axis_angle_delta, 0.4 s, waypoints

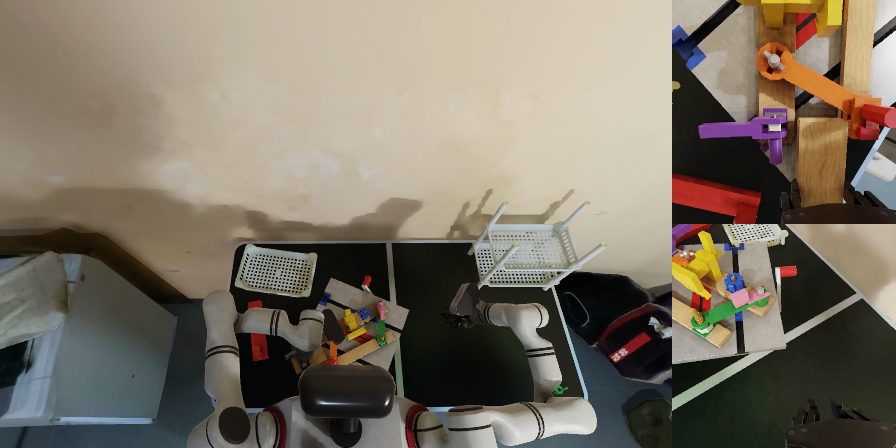R 343 -334 152, 30 32 -90, 84 -53 9, 21. L 192 131 128, -8 16 -98, -89 -45 0, 52. Camera -12 21 1329, 50 0 -87, 0 -100 0

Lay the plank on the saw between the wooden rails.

right position: 0.0 0.0 0.0; gripper: 2.1
left position: 0.0 -0.1 -0.8; rotation: -0.65 -0.13 -0.75 0.1; gripper: 1.0
